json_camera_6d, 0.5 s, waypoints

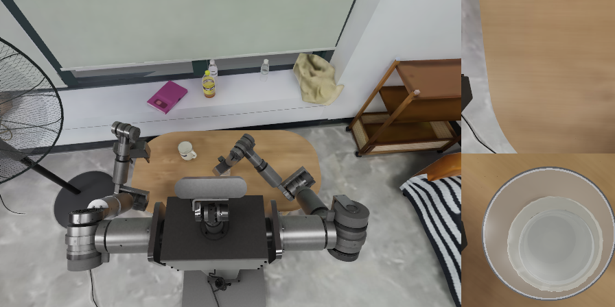R -37 80 1278, -21 27 94, 76 -56 33, 80. L -477 40 1276, -1 49 87, 100 -4 3, 80. Camera 1227, 0 -50 -86
{"right": {"position": [-0.037, 0.080, 1.278], "rotation": [-0.612, -0.786, 0.088, 0.763, -0.558, 0.327], "gripper": 0.080}, "left": {"position": [-0.477, 0.040, 1.276], "rotation": [-0.047, -0.870, 0.490, 0.999, -0.035, 0.033], "gripper": 0.080}}

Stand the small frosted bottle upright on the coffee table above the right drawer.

{"right": {"position": [-0.035, 0.091, 1.294], "rotation": [-0.614, -0.783, 0.096, 0.763, -0.559, 0.324], "gripper": 0.074}, "left": {"position": [-0.477, 0.040, 1.276], "rotation": [-0.046, -0.870, 0.490, 0.999, -0.034, 0.033], "gripper": 0.080}}
